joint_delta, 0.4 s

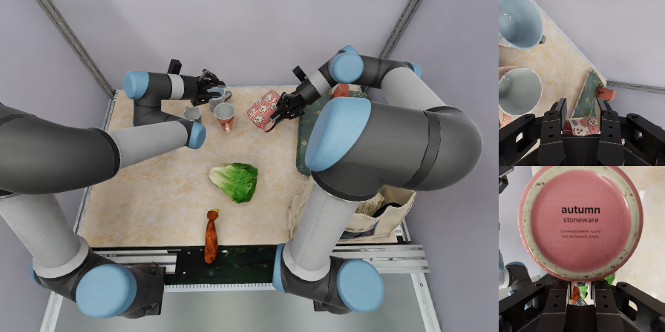R joints -195 -68 94 -76 -50 -44, 525 -144 192, -32 75 -59, 8 -59 -80, 17. L joints -203 -65 113 -188 -120 -68, 624 57 227, 43 -72 -55, 28 -48 83, 34. Camera -7 -45 909, 44 0 -90, -2 -100 -1

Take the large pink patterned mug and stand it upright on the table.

R498698214916565197483 L471588482170466351501
